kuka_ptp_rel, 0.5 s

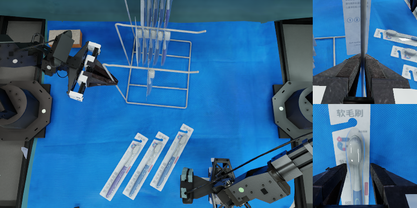R joints 37 18 19 0 53 39, -232 -161 17, 0 -2 -100, 100 -4 0, 28. L joints 34 -20 63 73 -50 -49, 44 135 179, -26 -93 -26, -97 26 2, 2. Camera -162 28 768, 24 -1 -97, 0 -100 1

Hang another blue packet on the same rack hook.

R: PTP_REL {A1 0.03, A2 0.54, A3 0.22, A4 0.01, A5 -0.79, A6 0.10}
R: GRIP(24.7)
L: GRIP(0.0)
